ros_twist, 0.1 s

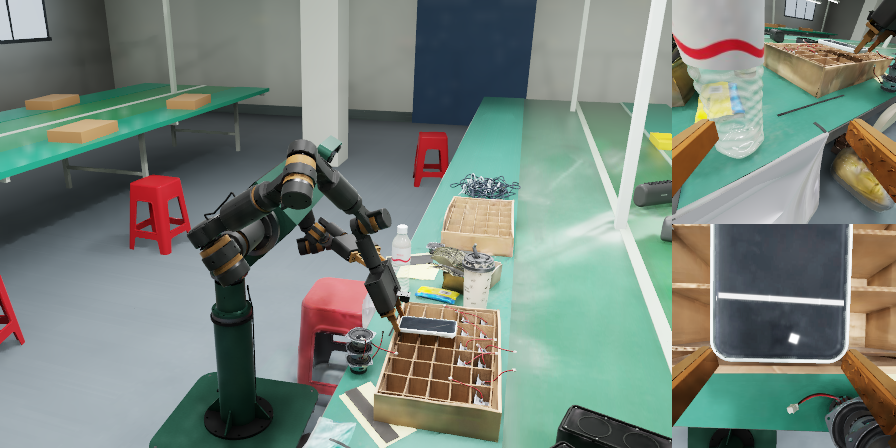R 603 -269 112, 42 -2 -91, -2 -100 1, 72. L 467 124 98, 77 -59 -22, -59 -80 10, 72. Base. Camera 775 -1674 897, -22 91 -34, 97 24 0

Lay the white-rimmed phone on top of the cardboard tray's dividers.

right_twist: {linear: {x: 0.000, y: 0.000, z: 0.000}, angular: {x: 0.00, y: 0.00, z: 0.00}}
right_gripper: {position: 0.066}
left_twist: {linear: {x: 0.000, y: 0.000, z: 0.000}, angular: {x: 0.00, y: 0.00, z: 0.00}}
left_gripper: {position: 0.072}
cmd_vel: {linear: {x: 0.000, y: 0.000}, angular: {z: 0.00}}
